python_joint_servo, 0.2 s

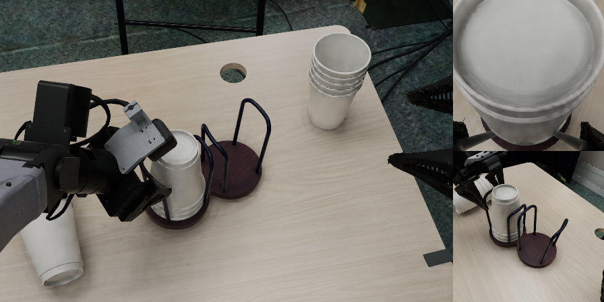R joints -9 54 53 -42 -60 -39, 250 -201 282, 51 79 -34, 85 -53 1, 94. L joints -19 93 62 -26 28 41, 345 105 120, 29 -61 -74, -92 -38 -5, 69. Camera -94 82 819, 55 -11 -83, -19 -98 0
right.servo_j([-0.165, 0.941, 0.933, -0.729, -1.048, -0.686])
right.gripper.move(0.094)
left.servo_j([-0.336, 1.619, 1.083, -0.461, 0.490, 0.710])
left.gripper.move(0.069)

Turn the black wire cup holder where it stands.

left.servo_j([-0.279, 1.758, 1.227, -0.647, 0.687, 1.005])
left.gripper.move(0.065)
